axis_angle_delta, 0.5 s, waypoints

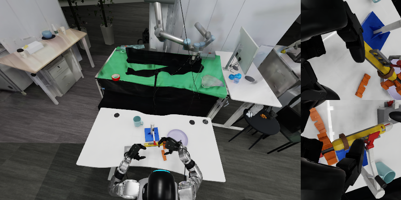R 272 -31 219, -39 70 -60, 88 47 -3, 73, tips -13 42 132, -14 127 131, -48 45 62. L 246 92 184, -6 -89 -45, -98 -4 20, 57, tips 3 -55 133, 2 -120 133, -40 -46 63. Camera -86 56 1163, 66 2 -75, 5 -100 2

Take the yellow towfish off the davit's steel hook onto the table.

right position: 0.6 -0.4 0.4; rotation: -0.22 -0.57 -0.79 1.4; gripper: 7.0
left position: 4.5 0.2 -1.0; rotation: 0.99 -0.10 0.05 23.1; gripper: 5.4; thumb: 0.0 0.0 0.0; index: 0.0 0.0 0.0
